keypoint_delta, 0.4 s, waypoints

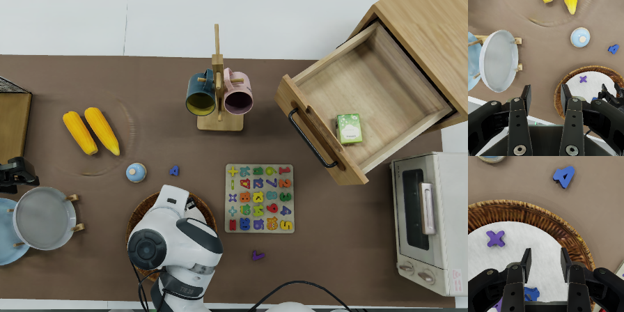R -175 787 -40, -8 98 16, 89 -1 46, 40. L -423 507 18, -1 99 -10, 94 4 34, 40. Camera 859, 0 99 15, 100 0 0

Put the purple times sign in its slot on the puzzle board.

R424521475503500501496501496 L500500500504500502496500498
